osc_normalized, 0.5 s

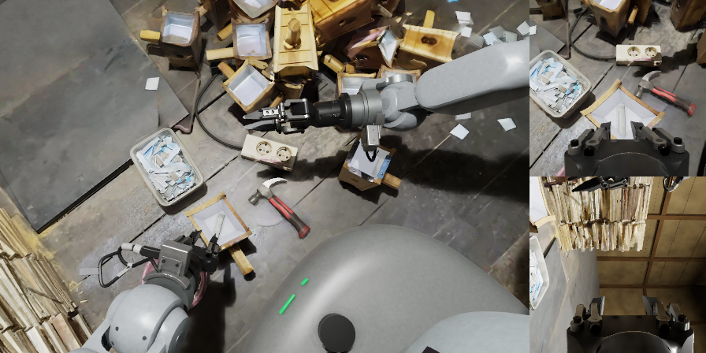R 468 -175 299, 65 76 2, -3 0 100, 54. L 393 37 210, 23 -42 -88, -88 -47 0, 28. Camera 262 9 1012, 15 -17 -97, -74 -68 0

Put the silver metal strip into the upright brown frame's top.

[0.000, 0.000, 0.000, 0.000, 0.000, 0.000, -0.14, -0.012, 0.027, 0.040, -0.004, 0.001, 0.004, 0.41]
